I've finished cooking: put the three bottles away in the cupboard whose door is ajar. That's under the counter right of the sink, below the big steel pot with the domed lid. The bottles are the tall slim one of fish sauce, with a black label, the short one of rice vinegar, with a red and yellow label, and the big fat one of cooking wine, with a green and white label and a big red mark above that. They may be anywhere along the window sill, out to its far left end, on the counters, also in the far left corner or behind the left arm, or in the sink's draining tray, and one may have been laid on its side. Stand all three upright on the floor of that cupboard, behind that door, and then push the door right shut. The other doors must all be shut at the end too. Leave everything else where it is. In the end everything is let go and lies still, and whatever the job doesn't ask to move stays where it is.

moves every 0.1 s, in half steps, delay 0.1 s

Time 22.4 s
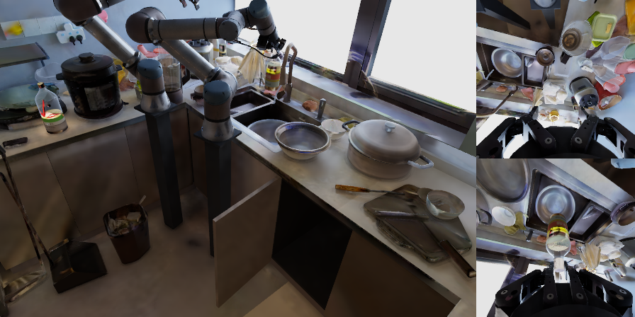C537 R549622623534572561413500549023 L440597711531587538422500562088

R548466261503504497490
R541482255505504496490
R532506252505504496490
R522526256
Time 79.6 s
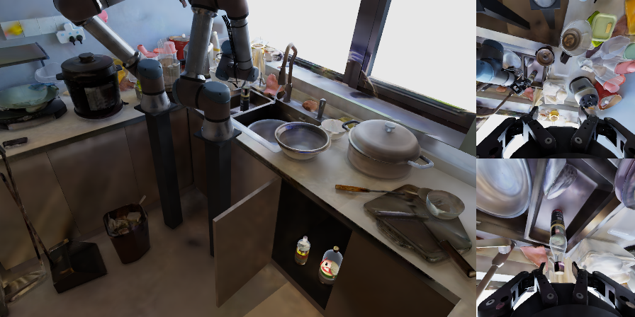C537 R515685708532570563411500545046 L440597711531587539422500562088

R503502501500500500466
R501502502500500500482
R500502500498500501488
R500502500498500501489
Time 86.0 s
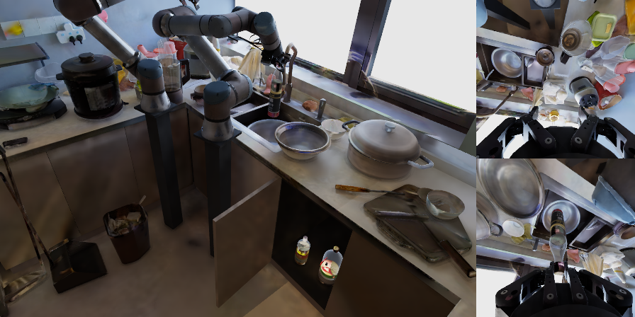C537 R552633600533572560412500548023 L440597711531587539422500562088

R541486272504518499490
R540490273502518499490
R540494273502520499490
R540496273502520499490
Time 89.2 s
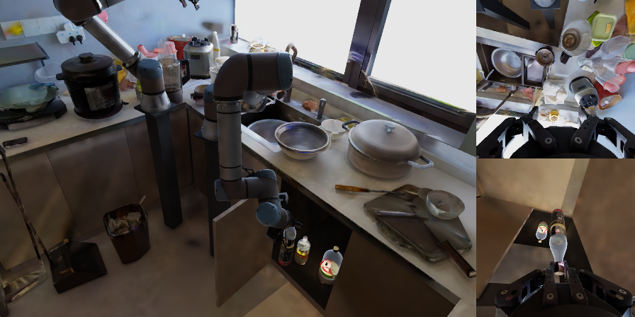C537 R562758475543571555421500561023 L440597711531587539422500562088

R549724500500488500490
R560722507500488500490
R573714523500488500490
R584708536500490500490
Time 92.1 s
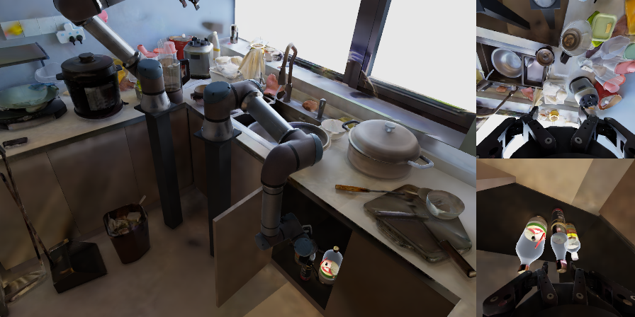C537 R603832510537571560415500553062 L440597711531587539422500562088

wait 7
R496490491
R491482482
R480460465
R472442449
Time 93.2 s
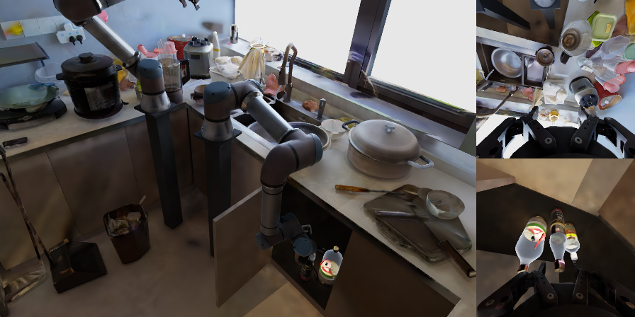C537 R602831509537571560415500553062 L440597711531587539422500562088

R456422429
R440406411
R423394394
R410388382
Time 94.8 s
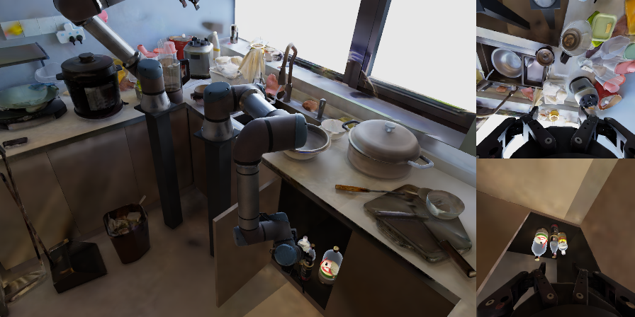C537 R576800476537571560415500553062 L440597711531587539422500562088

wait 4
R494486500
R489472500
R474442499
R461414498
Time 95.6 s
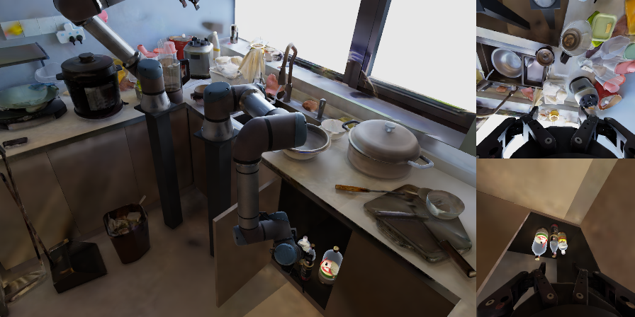C537 R576798475537571560415500553062 L440597711531587539422500562088

R445378497
R432348496
R419324496
R411310497
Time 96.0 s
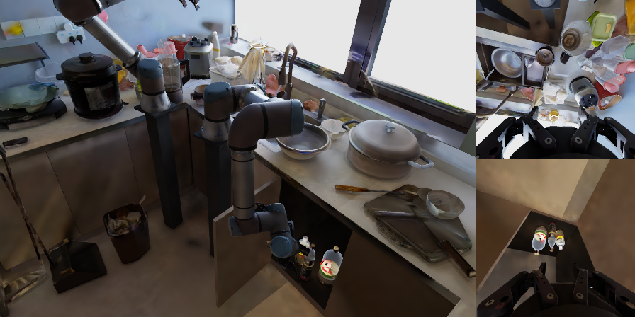C537 R568780475537571560415500553062 L440597711531587539422500562088

R398306502500508500500
R389308506498514501500
R372316512498528501500
R360326519498538501500
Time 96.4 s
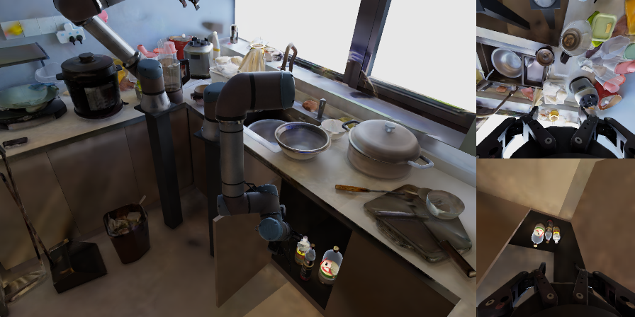C537 R557759475539572558417500556062 L440597711531587539422500562088

R344344528499552503500
R331360534499564503500
R318380539497576503500
R309396545497584503500
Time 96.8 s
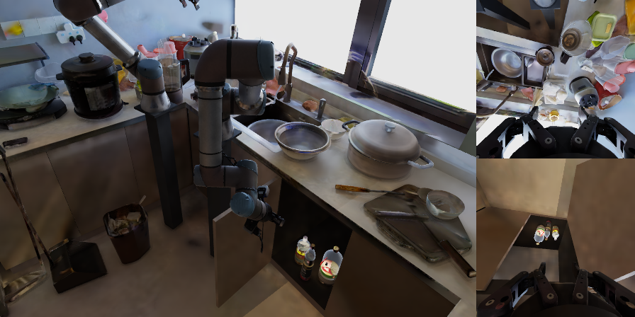C537 R538741477550572547432500573062 L440597711531587539422500562088

R306412553497590503500
R302422559497592503500
R309452582499580503500
R316480600499566503500
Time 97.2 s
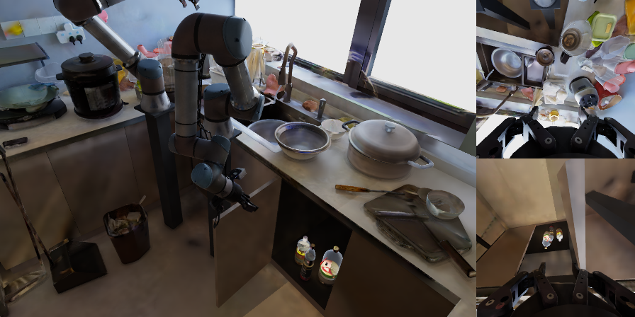C537 R514730483563574525463500593062 L440597711531587539422500562088

R348534607499544503500
R378580607501528502500
R421608579500514500500
R454624554500506500500
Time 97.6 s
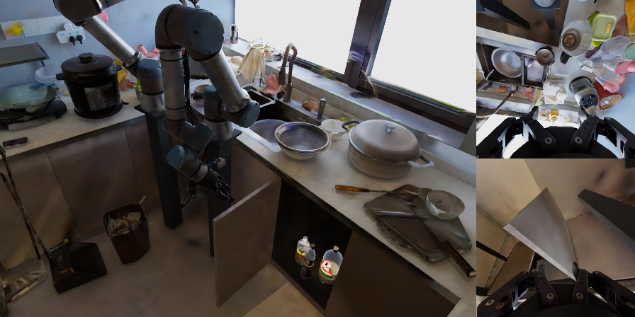C537 R495735496566574513480500598062 L440597711531587539422500562088

R478610532
R492594518
R495566508
R498542505
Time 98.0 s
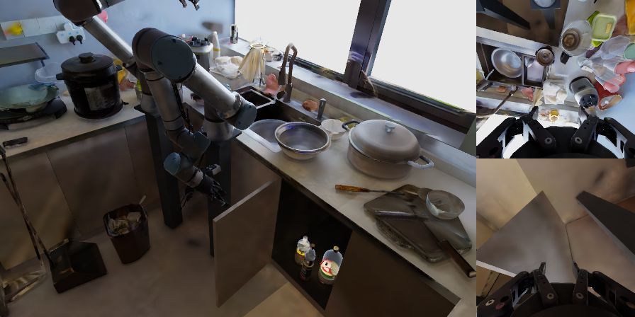C537 R493747499566574513481500598062 L440597711531587539422500562088

R499522503
R498512501
R500506500
hold
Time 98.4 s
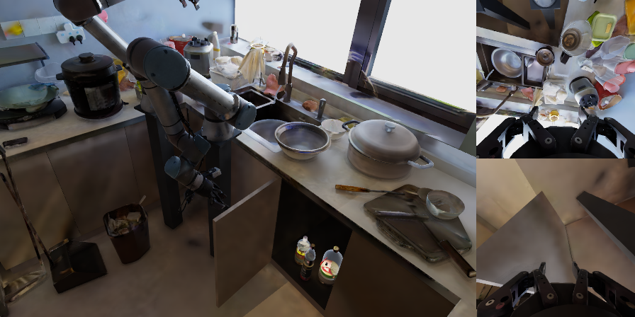C537 R493750500566574513481500598062 L440597711531587539422500562088

hold
hold
hold
hold
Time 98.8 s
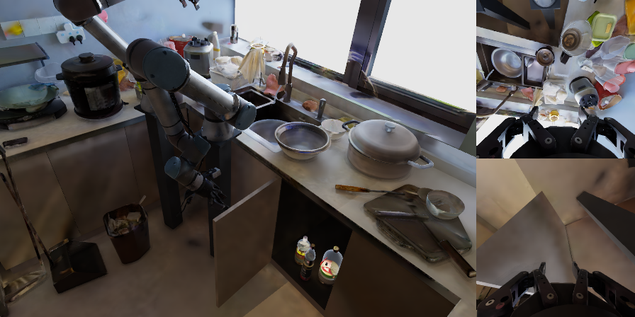C537 R493750500566574513481500598062 L440597711531587539422500562088

hold
R511498489
R522498479
R542502452500494500500
R561506430501488497500
R586514401501474497500
R608520380502462495500
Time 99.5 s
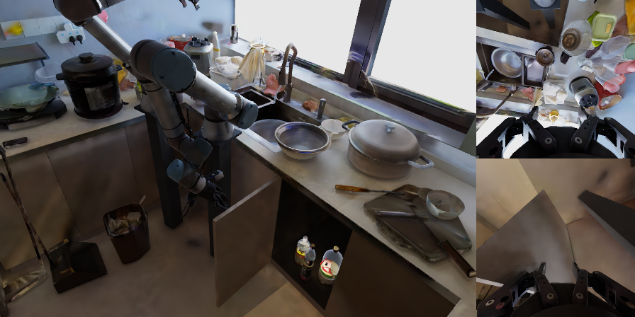C537 R497751495566574514479500598062 L440597711531587539422500562088

R500500500500500500500
R500500500
R490496519500506500500
R489494521500506500500
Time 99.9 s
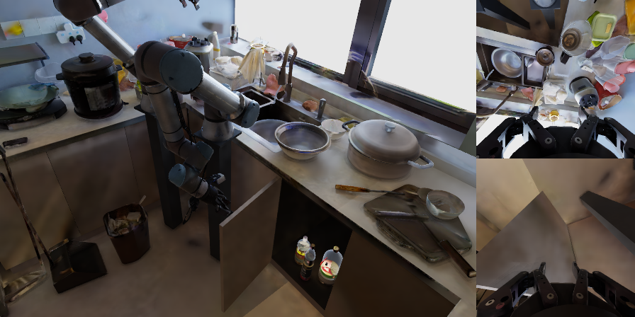C537 R497751493565574515477500597062 L440597711531587539422500562088

R494496513
R497498508
R500498504
hold
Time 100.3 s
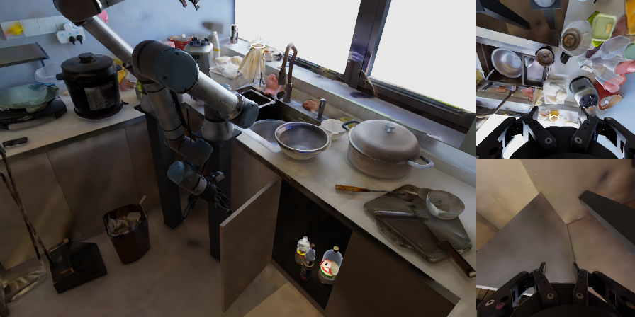C537 R496751495566574514479500598062 L440597711531587539422500562088

hold
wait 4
R506502489
R514502480500498500500
R523504470500496500500
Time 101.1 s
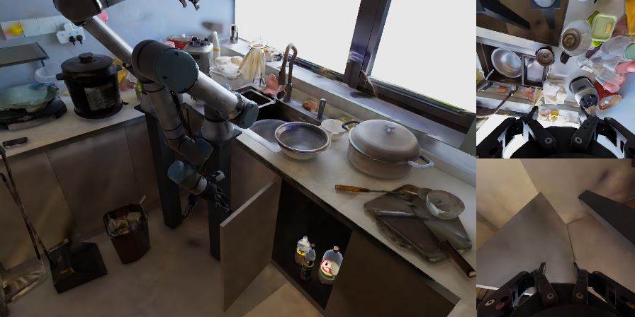C537 R497751495566574514478500598062 L440597711531587539422500562088

R527504464500494500500
R529504463500492500500
R529504463500492500500
R528504466502490499500
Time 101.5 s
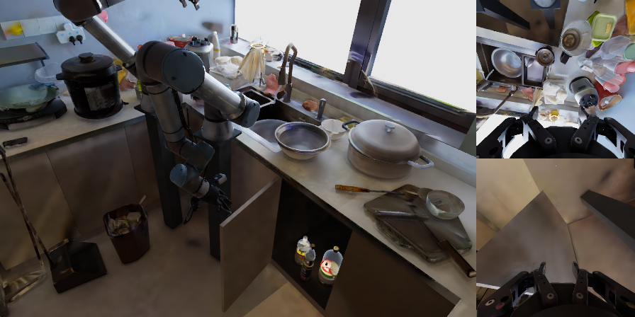C537 R500751491565574516476500597062 L440597711531587539422500562088

R527506468501490497500
R527506468501490497500
R527506468501488497500
R535508463501486497500
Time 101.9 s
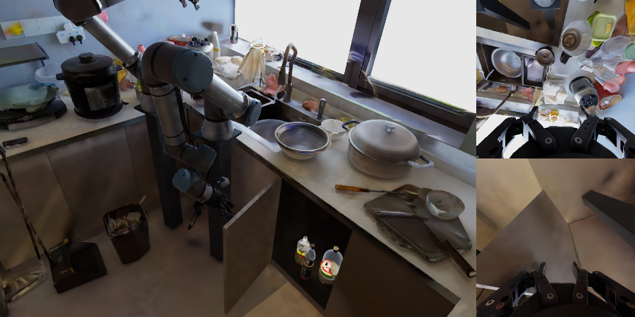C537 R504752486565573520471500596062 L440597711531587539422500562088

R544510458501484497500
R557514448501478497500
R571516439501474497500
R591520431501468497500
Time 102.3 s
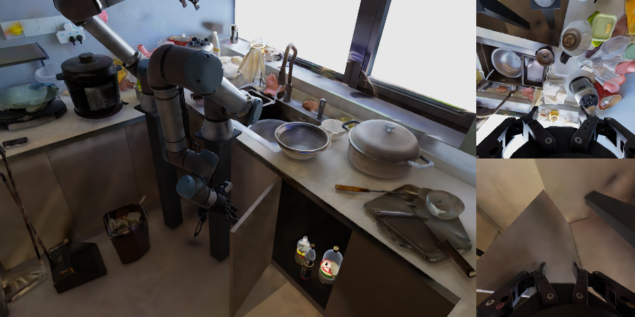C537 R509753481564573525464500593062 L440597711531587539422500562088

R606522425502462495500
R627524424502458495500
R642526422504454494500
R657528429504452494500
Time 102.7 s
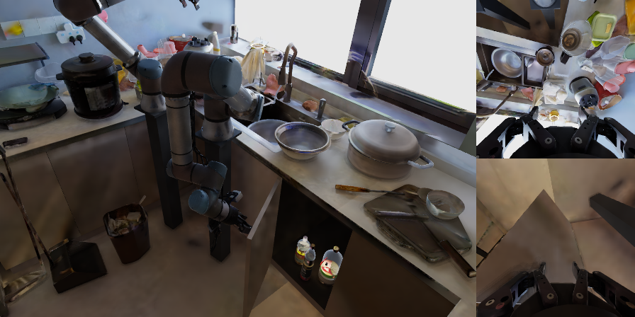C537 R521755472560572535450500586062 L440597711531587539422500562088

R668528436504450494500
R675530448504450494500
R679530459505450496500
R682530473505450496500
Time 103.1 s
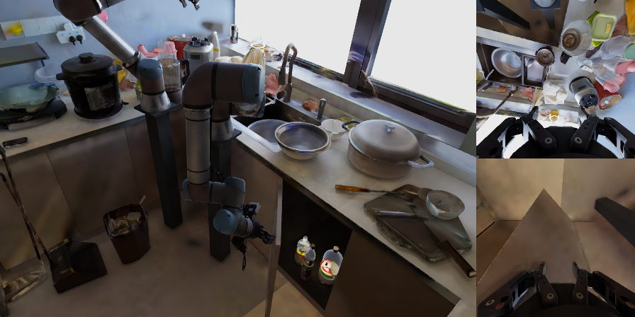C537 R541759464553570548433500574062 L440597711531587539422500562088

R683528486505450496500
R677528499505452496500
R673526509505454496500
R662526520505456496500
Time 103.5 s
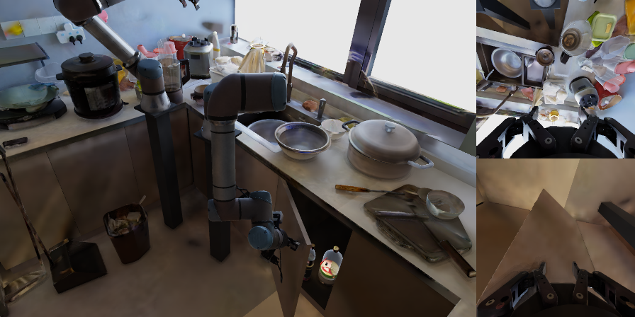C537 R563762462543568559419500559062 L440597711531587539422500562088

R652526528506458498500
R637524533506462498500
R625522536506466498500
R607520534504470499500
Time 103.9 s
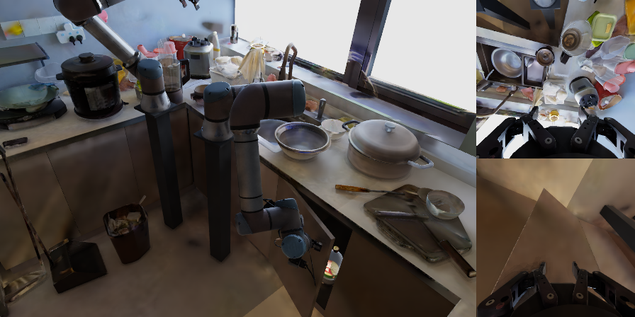C537 R581765465533566567410500544062 L440597711531587539422500562088

R592518533504472499500
R577518528504474499500
R566516526504476499500
R546514519502482499500
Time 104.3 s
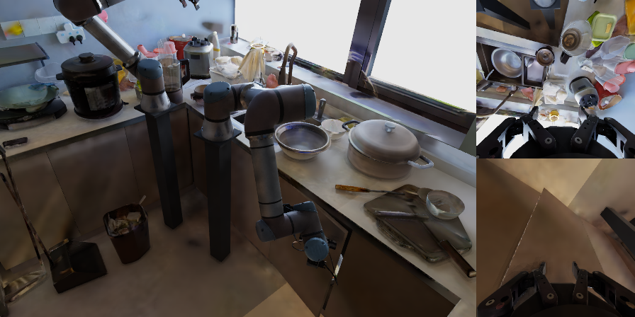C537 R592766469526565572406500534062 L440597711531587539422500562088

R528510513502488499500
R514508508502494499500
R506506504
R501504504
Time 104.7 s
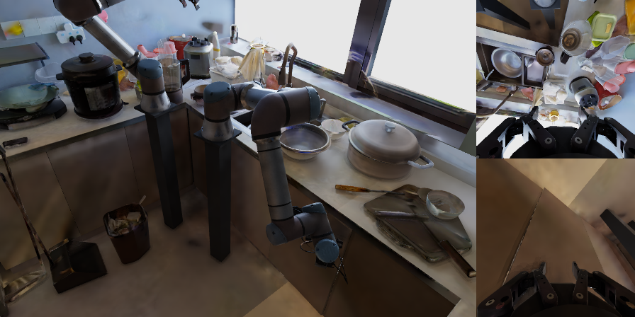C537 R595767470522564573404500529062 L440597711531587539422500562088

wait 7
R503500501
R506500504
R509500507
R512500508
R515500511
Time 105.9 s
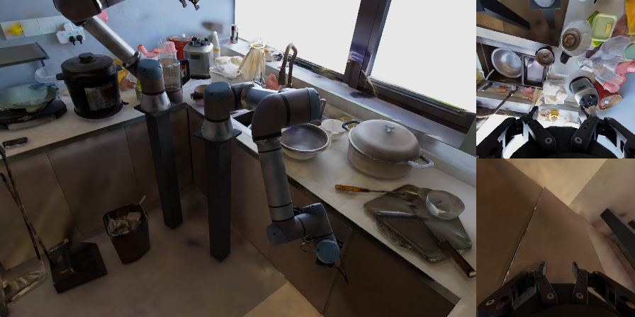C537 R596768471523564573404500529062 L440597711531587539422500562088

R515500511
R512500508
R507500508
R504500505
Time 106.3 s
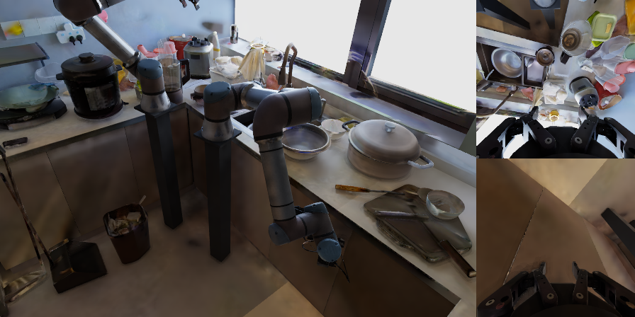C537 R597768472523564573404500529062 L440597711531587539422500562088

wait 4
R491490493
R482480486
R460458468500500500509
R441438452498500501509
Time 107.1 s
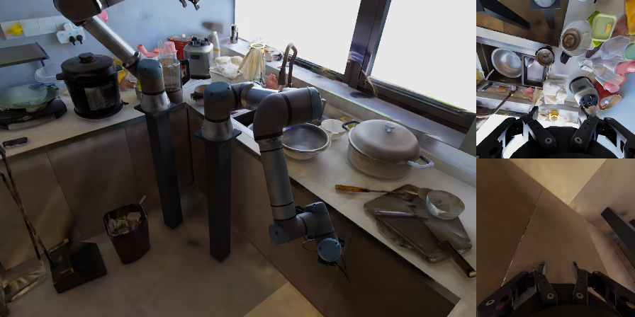C537 R596767472522564574404500529062 L440597711531587539422500562088

R419414434498500501517
R404398421498500501517
R401394420500500500515
R404398423500500500514
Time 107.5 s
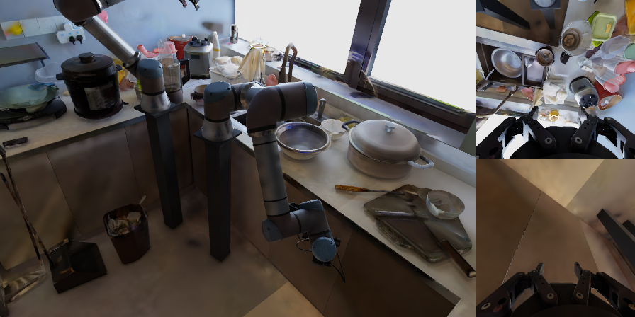C537 R587757464522564573404500529078 L440597711531587539422500562088

R420416436500500500509
R436432450500500500508
R457454465
R474470476
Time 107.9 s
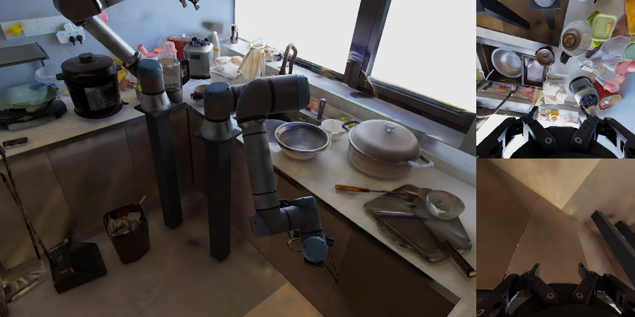C537 R578747457522564574404499529087 L440597711531587539422500562088

R485482484
R492490490
R497494493
R498496494
